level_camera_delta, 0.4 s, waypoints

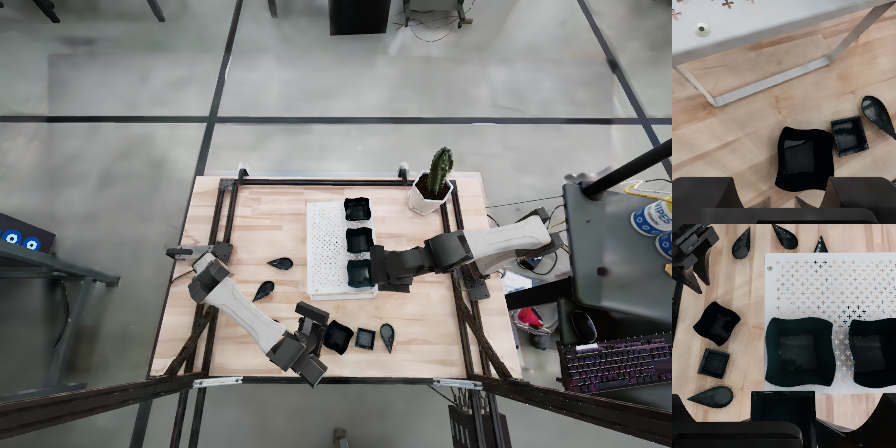R 160 823 181, -50 86 0, -3 -2 100, 58. L -52 950 11, 38 85 37, 89 -23 -39, 22. Camera 1051, 0 92 39, 100 0 0

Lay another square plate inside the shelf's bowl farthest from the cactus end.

R485484515501499498490 L498520493504504499501
